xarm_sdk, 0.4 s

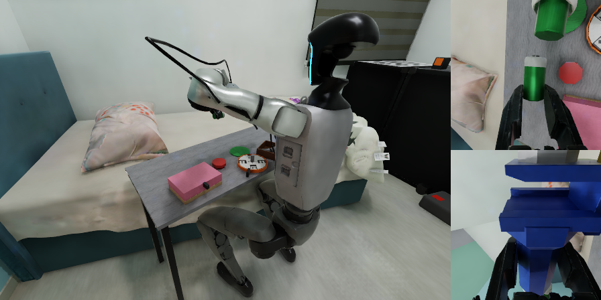R 333 -53 299, 100 7 -3, -5 22 -97, 40. L 331 105 310, 47 -34 -82, -88 -7 -48, 23. Camera -272 501 563, 70 -51 -49, -59 -81 0
right.set_servo_cartesian([333.1, -52.9, 298.6, -92.0, 13.0, -86.4])
right.set_gripper_position(428)
left.set_servo_cartesian([331.1, 104.8, 309.9, -149.7, -19.3, -96.2])
left.set_gripper_position(248)

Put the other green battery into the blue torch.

right.set_servo_cartesian([333.2, -52.9, 298.5, -91.9, 13.0, -86.4])
right.set_gripper_position(0)
left.set_servo_cartesian([322.0, 102.3, 332.9, -144.4, -12.5, -103.7])
left.set_gripper_position(0)
